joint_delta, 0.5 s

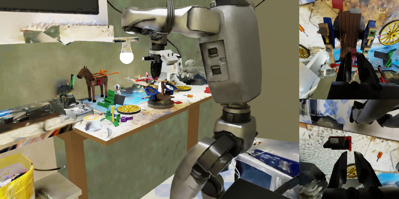R joints -87 -95 108 -15 -65 -49 11, 168 -255 64, 0 4 -100, -19 98 4, 14. L joints -99 50 -89 -14 11 -21 -71, 243 42 115, 12 -2 -99, 12 99 0, 10. Camera -363 749 302, 64 -71 -29, -74 -67 0

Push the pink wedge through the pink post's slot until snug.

R500500500500500500500501 L487474506533499477503490
